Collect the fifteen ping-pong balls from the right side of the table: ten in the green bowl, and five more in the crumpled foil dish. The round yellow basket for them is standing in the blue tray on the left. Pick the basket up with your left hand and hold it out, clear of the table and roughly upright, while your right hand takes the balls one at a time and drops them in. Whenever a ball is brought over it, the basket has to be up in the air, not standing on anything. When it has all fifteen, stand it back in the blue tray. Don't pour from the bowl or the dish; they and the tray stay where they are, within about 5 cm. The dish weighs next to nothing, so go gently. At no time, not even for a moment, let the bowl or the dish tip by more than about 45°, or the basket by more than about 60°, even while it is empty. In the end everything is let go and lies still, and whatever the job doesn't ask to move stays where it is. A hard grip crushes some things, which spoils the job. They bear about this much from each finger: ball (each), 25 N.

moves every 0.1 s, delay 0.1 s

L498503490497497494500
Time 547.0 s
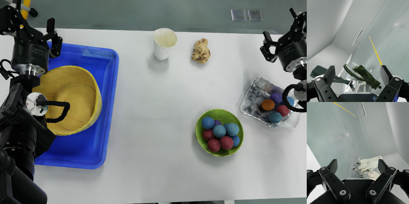C572 R602630363495524597535409524088e619583254 L435619352493495600449415493088e457579244

L496507479494494487500
L491513464490491481500
L488516456487488477500
L491519451486488474500
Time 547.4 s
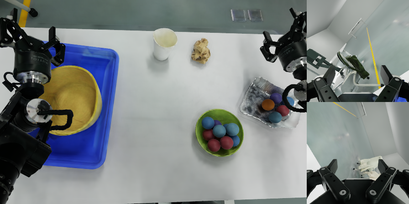C572 R602630363495524597535409524088e619583254 L434623340480511597427432492088e447577229

L490520448485487472500e482493452
L491521447485487472493e487492455
L493524446485487472493
L493524448485487472486
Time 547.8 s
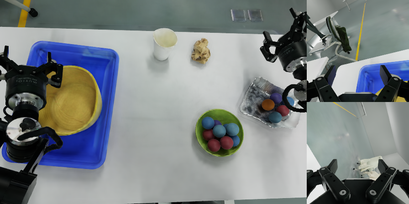C572 R602630363495524597535409524088e619583254 L432630322472536589408462486084e441574213

L492522450485487472490
L492523449485487472485
L492522449485487472490
L493522452486488474486
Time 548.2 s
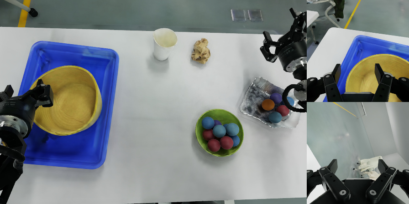C572 R602630363495524597535409524088e619583254 L431639299480567572405506468064e438567201

L493520457487488477491
L493516465491492486491
L493512473496497494495
L496508484498499498500
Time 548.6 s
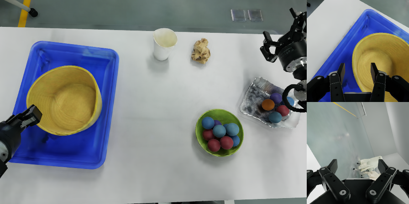C572 R602630363495524597535409524088e619583254 L431645286490577562413523457052e437563195

L497503494
hold
hold
L498509507
L497519515
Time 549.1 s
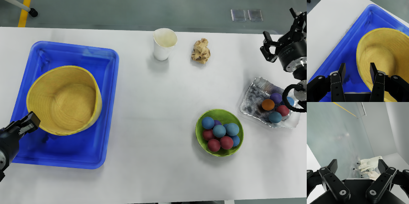C572 R602630363495524597535409524088e619583254 L429647284490579561413523456051e437563195

L500521521
L501520523502500498500
L502516519501500498469
L502512515501499499469
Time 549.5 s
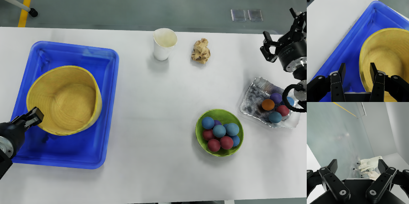C572 R602630363495524597535409524088e619583254 L428657291490579561414523455039e439570202

L502505509501500499461
L503502503500500499476
L500501500500500500490
L500501499500500500491
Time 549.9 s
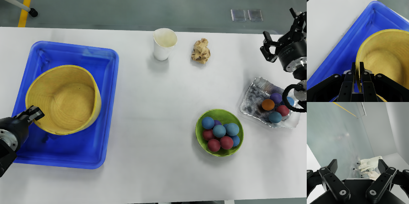C572 R602630363495524597535409524088e620583254 L428658293490578562414524456010e440572204

L500501499500500500491
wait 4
R497500490498497499500 L500492500
R494500480496494497500 L501483500
R495503467493492495500 L499471501
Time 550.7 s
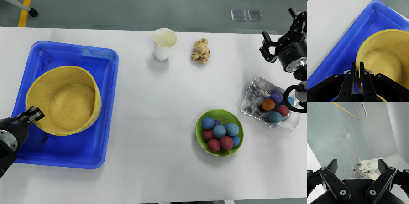C572 R600630359491526596532409528088e626583250 L429655293490579561414524455010e439570203

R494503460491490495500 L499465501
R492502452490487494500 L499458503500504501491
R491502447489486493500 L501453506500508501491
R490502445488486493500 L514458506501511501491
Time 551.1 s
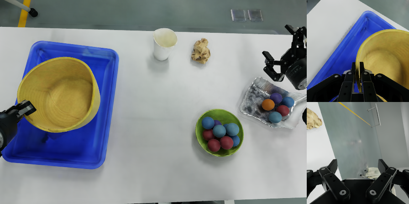C572 R595631340478541588518412545088e643579242 L429639294494579561412525459010e435562201

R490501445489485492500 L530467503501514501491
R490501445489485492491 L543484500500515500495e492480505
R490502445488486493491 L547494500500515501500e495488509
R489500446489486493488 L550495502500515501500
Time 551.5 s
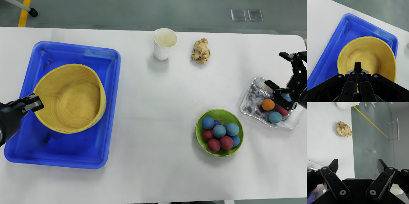C572 R590632317465558574497421561080e655571236 L445632293506579561405524478000e432555201

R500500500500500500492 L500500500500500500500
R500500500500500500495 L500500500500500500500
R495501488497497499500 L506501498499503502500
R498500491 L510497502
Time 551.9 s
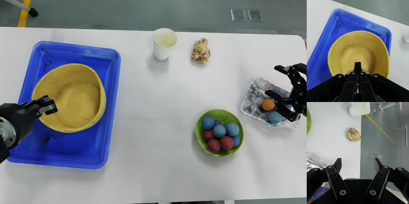C572 R588632312463561570493423563073e658568235 L448633293508580560404523482000e432554202

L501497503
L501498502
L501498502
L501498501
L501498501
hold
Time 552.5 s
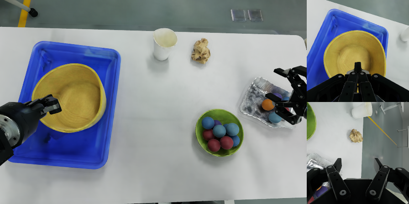C572 R588632311463562569492423564073e658567235 L450632293508579560404523483000e432554202

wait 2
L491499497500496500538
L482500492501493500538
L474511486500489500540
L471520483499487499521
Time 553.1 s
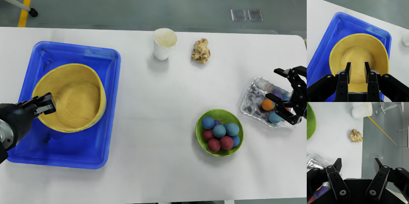C572 R588632311463562569492423564073e658567235 L444632292503578562406523475041e432554200

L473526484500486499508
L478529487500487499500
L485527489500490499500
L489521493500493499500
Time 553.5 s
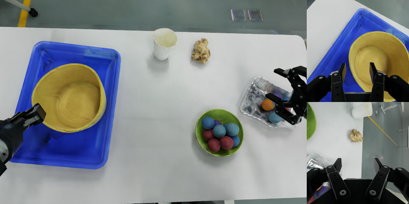C572 R588632311463562569492423564073e658567235 L435641287493578562412524460049e434558197

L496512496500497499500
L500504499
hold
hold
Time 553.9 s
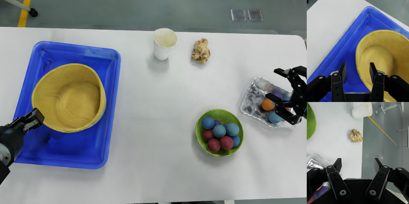C572 R588632311463562569492423564073e658567235 L433645286491578562413525456049e436562196

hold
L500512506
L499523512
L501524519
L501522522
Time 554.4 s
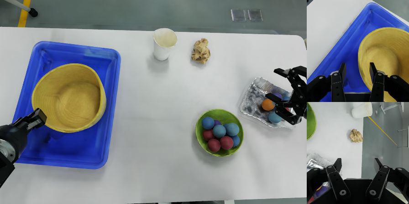C572 R588632311463562569492423564073e658567235 L432653289490578561413524456049e438566200

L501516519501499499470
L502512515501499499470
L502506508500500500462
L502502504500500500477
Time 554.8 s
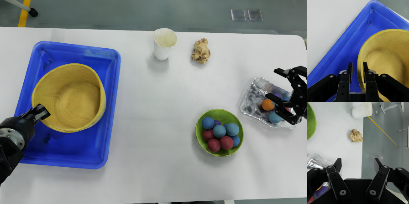C572 R588632311463562569492423564073e658567235 L431658294490578562414525456016e440572205

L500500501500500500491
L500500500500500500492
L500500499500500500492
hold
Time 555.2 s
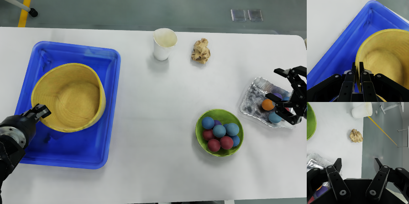C572 R588632311463562569492423564073e659566235 L432658295490578562414525456009e440572206

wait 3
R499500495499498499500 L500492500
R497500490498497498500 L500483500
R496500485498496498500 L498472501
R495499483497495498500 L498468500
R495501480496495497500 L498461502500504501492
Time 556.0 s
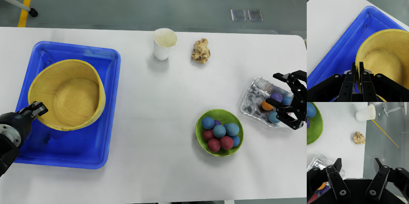C572 R587632305461565565487426566073e660564234 L432649295491578562414525455009e437567204

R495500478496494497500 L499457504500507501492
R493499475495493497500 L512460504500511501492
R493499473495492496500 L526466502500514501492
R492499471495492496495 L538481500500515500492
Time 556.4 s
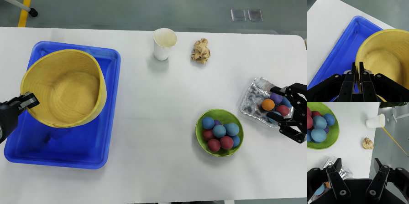C572 R585633294458572556476432570073e662561233 L438633296500578562408525469009e433558202

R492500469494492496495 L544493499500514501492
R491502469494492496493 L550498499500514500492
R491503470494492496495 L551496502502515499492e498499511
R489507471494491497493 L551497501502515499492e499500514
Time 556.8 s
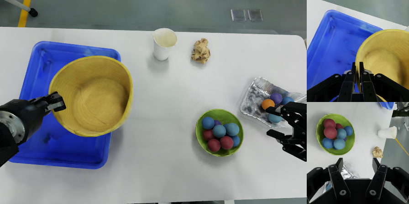C572 R582634282457578546466439572066e663559234 L455633295511579560404524486009e432557204

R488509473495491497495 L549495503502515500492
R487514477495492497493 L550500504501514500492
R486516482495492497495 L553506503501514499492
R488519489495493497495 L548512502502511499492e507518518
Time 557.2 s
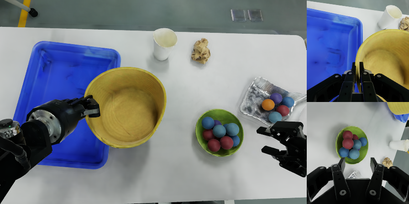C572 R578640270457585532453449572056e661561236 L477635294524579556403523509009e434561210

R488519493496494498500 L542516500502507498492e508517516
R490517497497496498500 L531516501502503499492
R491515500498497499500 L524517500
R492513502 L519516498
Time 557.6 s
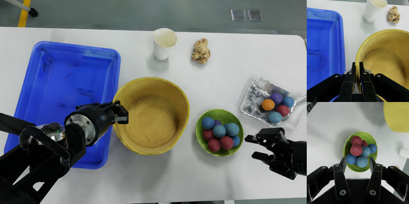C572 R574647268458587526447454571054e657565239 L490643293528579555404524515009e437568214

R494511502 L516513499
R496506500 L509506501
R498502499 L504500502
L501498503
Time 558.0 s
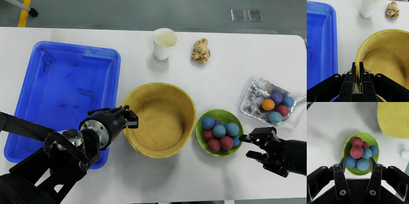C572 R573650269458587526447454571054e655567240 L493647292529578555404525515009e439572214

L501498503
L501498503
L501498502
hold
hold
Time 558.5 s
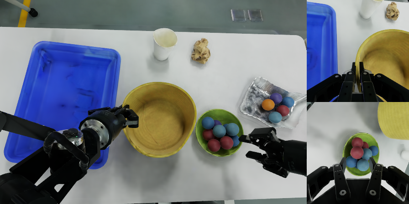C572 R573650269458587525447454571054e654569241 L494647292529578555404525515009e439572214

hold
R494511503
R488523507
R484526507
R484524506
R488519504500500500495
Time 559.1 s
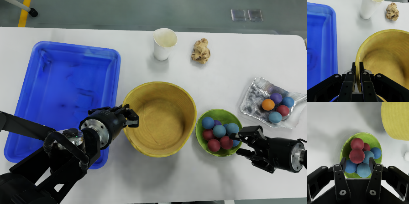C572 R568659272458587526447454571054e649574242 L494646292529578555404525515009e439572214

R491514503500500500495
R495507501500500501490
R498502500500500501490
R500501499500500500490
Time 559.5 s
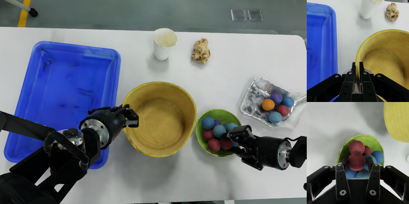C572 R566663273458587526447453570044e646577243 L494646292529578555404525515009e439572214

R500501500500500500494
hold
hold
hold
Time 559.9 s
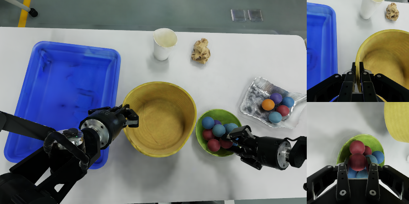C572 R566663273458587526447453570039e647576242 L494646292529578555404525515009e439572214

hold
R507487495500500500495
R514474491500500500507
R509460495498500501500
R498450501496499503500
R475453515496498505500
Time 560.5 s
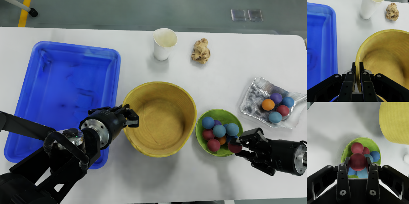C572 R567648269455587521447455572038e650571244 L494646292529578555404525515009e439572214

R459463523495497506500
R447466526496497507500
R446468525496497507500e466491541
R444474524495497507500e461488541
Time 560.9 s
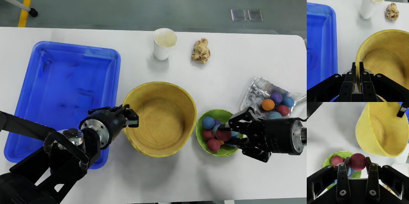C572 R548635276447584510450459576038e642569254 L494646292529578555404525515009e439572214

R443480529496496506500
R443494524495496506500
R444504522495497506500
R456510515497498504500e455497516
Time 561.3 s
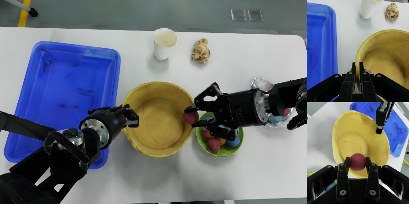C572 R526632286440580501449461577038e625567265 L494646292529578555404525515009e439572214

R466510511499499503500e463492513
R484506508
R494500503
hold
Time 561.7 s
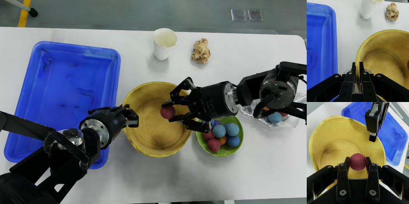C572 R518635288438578500450460577038e614567268 L494646292529578555404525515009e439572214

hold
hold
R500498501500500500514
R500498501500500500514
R518492498497504499510
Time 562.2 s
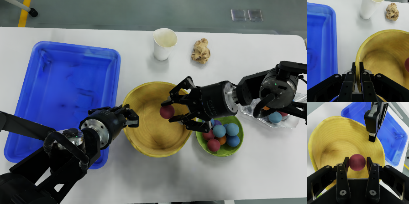C572 R518635288438578500450460577050e617566268 L494646292529578555404525515009e439572214

R536487496494508499500e535482502
R554490496488518498500e549482495
R565495498484525496500
R567505495481528497500
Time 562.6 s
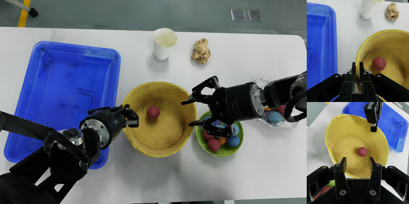C572 R533631286440580500464473589052e628562267 L494646292529578555404525515009e439572214

R567515494480529497500
R566522492479529496500
R564525493480529496500e532496473
R561527493480528497500e526495476
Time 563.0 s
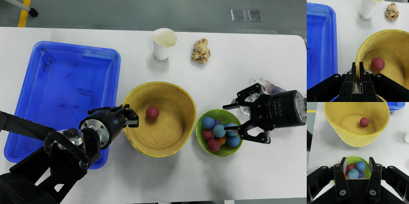C572 R559636286444583500504503600052e645562256 L494646292529578555404525515009e439572214

R560528493481526496500
R542529495487519497500
R523528497493511498500
R508516498496505500500
